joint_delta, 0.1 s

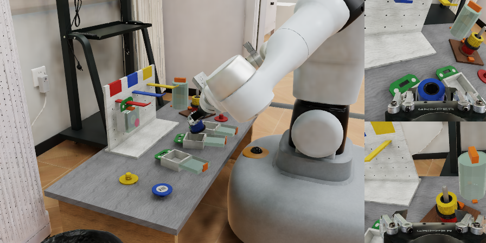R joints -60 7 -18 117 83 3 13, 453 -276 398, 76 32 -56, 25 -95 -20, 83. L joints 22 -33 53 -117 -86 14 -23, 418 14 365, 49 -59 -64, -52 -79 33, 48. Camera -23 1165 877, 36 -85 -38, -92 -39 0

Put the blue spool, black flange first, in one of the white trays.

R510500497483417474519501 L463476522500558578477487
